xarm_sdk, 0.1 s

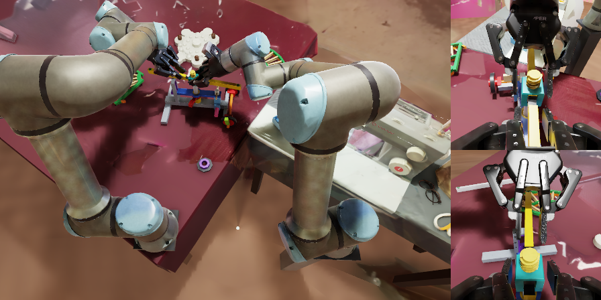R 531 193 181, 17 74 -65, 98 -21 1, 46. L 544 248 191, -18 -70 -69, -98 22 3, 28. Camera -198 44 975, 47 3 -88, 3 -100 -1
right.set_servo_cartesian([531.2, 193.4, 180.7, 179.5, -49.3, 78.0])
right.set_gripper_position(443)
left.set_servo_cartesian([544.4, 247.6, 190.6, 177.3, -46.4, -100.7])
left.set_gripper_position(274)

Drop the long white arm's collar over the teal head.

right.set_servo_cartesian([531.9, 192.7, 180.3, 179.3, -48.8, 78.1])
right.set_gripper_position(438)
left.set_servo_cartesian([544.4, 247.6, 190.6, 177.4, -46.4, -100.7])
left.set_gripper_position(279)
